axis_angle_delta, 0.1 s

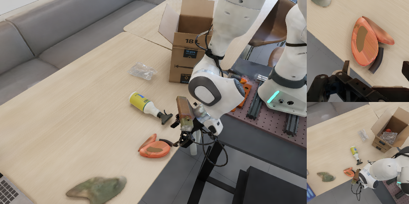R 312 401 110, 47 31 -82, 56 -83 1, 84. Camera 161 834 848, 33 -57 -75, -86 -51 1

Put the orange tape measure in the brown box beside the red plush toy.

position: -1.9 -0.6 -0.3; rotation: -0.04 0.23 0.97 3.4; gripper: 8.4
